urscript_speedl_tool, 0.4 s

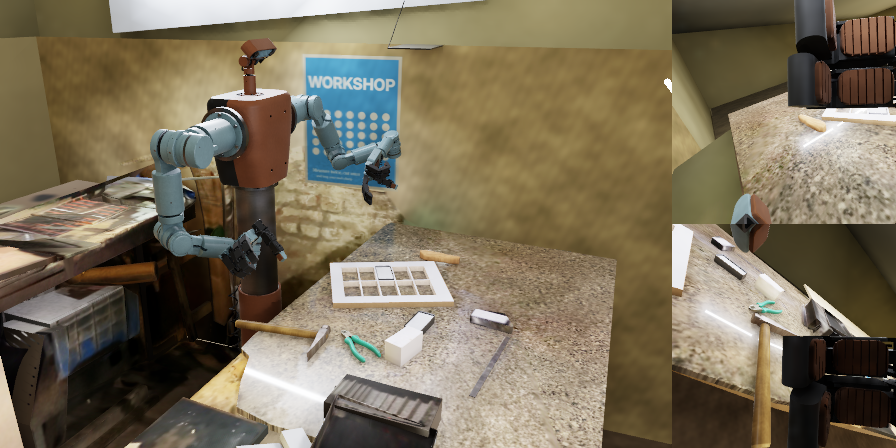R -185 661 1489, 74 61 -28, 36 -1 93, 145, tips -79 -43 124, -126 -204 92, -101 -217 86, -14 -82 62, 5 -92 53. L 208 662 2235, 86 37 -34, -38 3 -92, 147, tips -81 47 121, -118 210 87, -92 222 82, -12 82 61, 8 92 53. Base. Camera 843, 0 34 94, 100 0 0

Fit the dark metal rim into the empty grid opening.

speedl(in_tool([0.000, 0.000, 0.000, 0.00, 0.00, 0.00]), a=5) # right
rq_move(1) # right
set_thumb([0.000, 0.000, 0.000]) # right
set_index([0.000, 0.000, 0.000]) # right
set_middle([0.000, 0.000, 0.000]) # right
set_ring([0.000, 0.000, 0.000]) # right
set_little([0.000, 0.000, 0.000]) # right
speedl(in_tool([0.000, 0.000, 0.000, 0.00, 0.00, 0.00]), a=5) # left
rq_move(1) # left
set_thumb([0.000, 0.000, 0.000]) # left
set_index([0.000, 0.000, 0.000]) # left
set_middle([0.000, 0.000, 0.000]) # left
set_ring([0.000, 0.000, 0.000]) # left
set_little([0.000, 0.000, 0.000]) # left
set_base([0.040, 0.026, 0.000])
